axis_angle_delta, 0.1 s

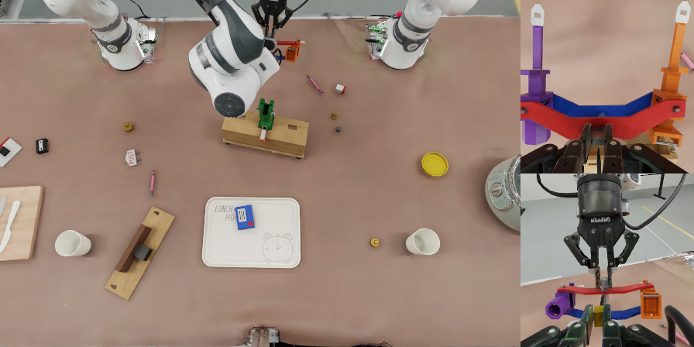R 179 2 248, -84 18 -50, 22 98 -1, 11. L 74 28 197, 49 -11 -86, 22 98 -1, 14. Camera 852 20 1050, -33 -2 -94, -1 100 -2

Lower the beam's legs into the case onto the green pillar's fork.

right position: -0.5 0.1 -0.1; rotation: -0.47 0.29 0.84 0.1; gripper: 0.0
left position: 0.0 0.0 0.0; gripper: 0.0
